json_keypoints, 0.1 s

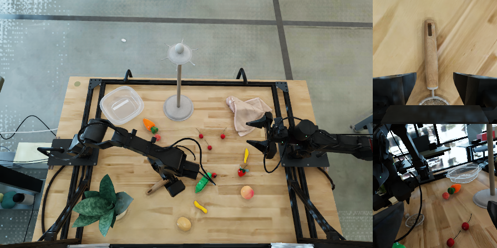R 28 -217 199, 13 99 -5, 96 -13 -24, 80. L -116 114 51, -9 18 -98, 82 57 3, 55. Camera -313 52 1052, 40 -3 -91, 0 -100 3
{"right": {"points": [12.7, -336.1, 205.0, -19.9, -210.5, 211.6, 75.9, -223.9, 187.3]}, "left": {"points": [-105.5, 92.9, 168.2, -84.7, 135.5, 51.6, -146.9, 92.9, 49.4]}}

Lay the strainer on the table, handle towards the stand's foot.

{"right": {"points": [12.8, -336.1, 205.1, -19.9, -210.4, 211.5, 76.0, -223.9, 187.3]}, "left": {"points": [-107.1, 94.2, 164.7, -86.9, 137.1, 48.1, -148.6, 93.6, 45.9]}}
